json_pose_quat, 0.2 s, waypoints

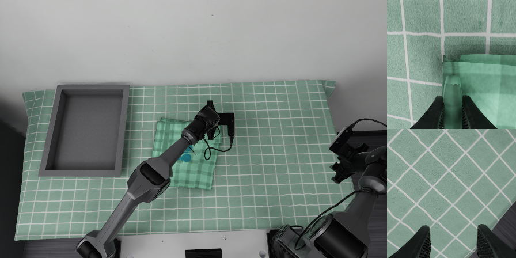R 229 -475 170, 25 -2 -97, 68 -70 19, 36. L 454 -90 40, 35 -13 -93, -93 3 -36, 12. Camera 13 3 1046, 38 -2 -93, -5 -100 0
{"right": {"position": [0.229, -0.475, 0.170], "rotation": [0.057, 0.916, 0.380, 0.113], "gripper": 0.036}, "left": {"position": [0.454, -0.090, 0.040], "rotation": [0.087, -0.676, 0.712, -0.171], "gripper": 0.012}}

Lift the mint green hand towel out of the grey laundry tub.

{"right": {"rotation": [0.057, 0.917, 0.379, 0.112], "gripper": 0.035}, "left": {"position": [0.458, -0.093, 0.032], "rotation": [0.101, -0.670, 0.716, -0.168], "gripper": 0.000}}
